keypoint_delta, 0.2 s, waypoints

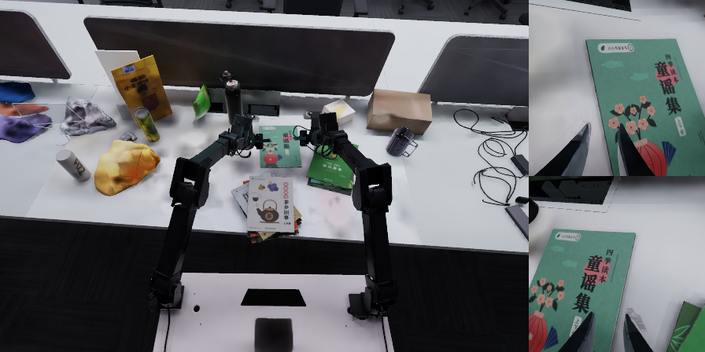R 166 917 771, -38 71 59, 92 28 26, 28. L -22 928 761, 36 71 61, 93 -30 -20, 27. Camera 978, 1 84 54, 100 -1 0

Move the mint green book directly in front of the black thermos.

R495512500501503497492502496 L505499506497505496506503494
